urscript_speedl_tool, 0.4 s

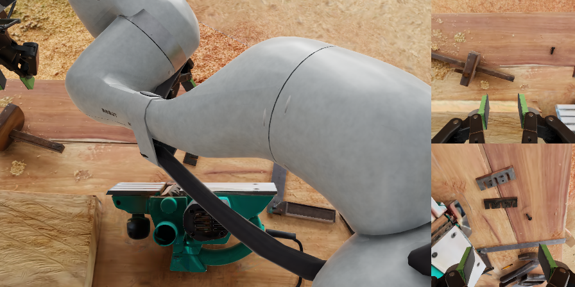R -55 720 386, 29 96 -6, 29 -3 96, 88. L -349 655 413, 0 100 -1, 100 0 0, 44. Camera 865, 0 91 41, 100 0 0

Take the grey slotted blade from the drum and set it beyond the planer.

speedl(in_tool([0.000, -0.001, 0.001, 0.00, -0.01, 0.01]), a=5) # right
rq_move(0) # right
speedl(in_tool([0.000, 0.000, 0.000, 0.00, 0.00, 0.00]), a=5) # left
rq_move(127) # left
